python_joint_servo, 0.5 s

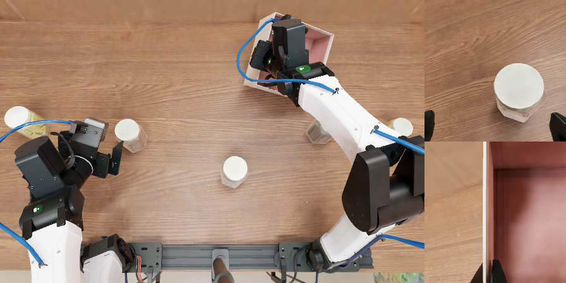R joints 17 109 81 -12 3 29, 522 -111 173, 75 16 -64, -9 -94 -33, 3. L joints 22 49 31 -25 24 33, 273 289 162, 77 -12 -63, -28 -95 -16, 89. Camera 63 35 791, 31 -2 -95, 0 -100 2
right.servo_j([0.290, 1.906, 1.417, -0.214, 0.056, 0.507])
right.gripper.move(0.003)
left.servo_j([0.381, 0.857, 0.536, -0.430, 0.412, 0.574])
left.gripper.move(0.089)

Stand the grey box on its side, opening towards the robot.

right.servo_j([0.420, 1.882, 1.389, 0.082, 0.301, 0.886])
right.gripper.move(0.000)
left.servo_j([0.470, 1.300, 0.974, -0.722, 0.285, 1.064])
left.gripper.move(0.088)
